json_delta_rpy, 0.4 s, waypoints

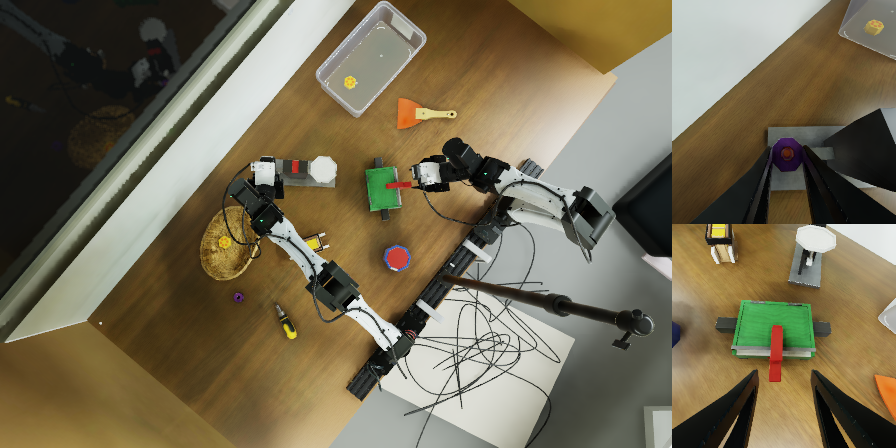R 271 -151 104, 53 50 -68, 73 -68 7, 49. L 615 99 70, 45 -60 -66, -80 -61 1, 28. Camera 314 157 1424, 4 -5 -100, -77 -64 0

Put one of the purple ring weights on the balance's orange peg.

{"right": {"position": {"x": -0.1, "y": 0.3, "z": 0.1}, "rotation": {"roll": 0.1, "pitch": 0.0, "yaw": 0.1}}, "left": {"position": {"x": -4.4, "y": 0.1, "z": -13.3}, "rotation": {"roll": 0.2, "pitch": 1.4, "yaw": -0.1}, "grip": 0.00}}
